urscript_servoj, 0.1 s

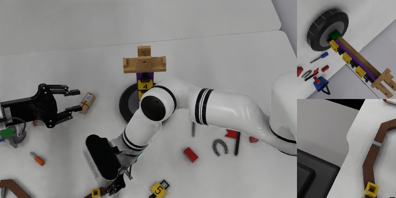R joints 67 107 -148 -58 100 53 -68, 249 65 74, -21 44 -87, 91 42 -1, 35. L joints -22 -92 95 63 60 73 139, 387 99 259, 27 -92 -30, 72 -2 70, 29. Camera 93 -28 799, 46 -5 -89, -11 -99 0
servoj([1.1758, 1.8596, -2.5879, -1.0145, 1.7420, 0.9324, -1.1920]) # right
rq_move(115) # right
servoj([-0.3775, -1.5999, 1.6561, 1.0930, 1.0556, 1.2660, 2.4311]) # left
rq_move(139) # left

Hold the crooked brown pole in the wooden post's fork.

servoj([1.1771, 1.8617, -2.5869, -1.0101, 1.7431, 0.9336, -1.1910]) # right
rq_move(142) # left
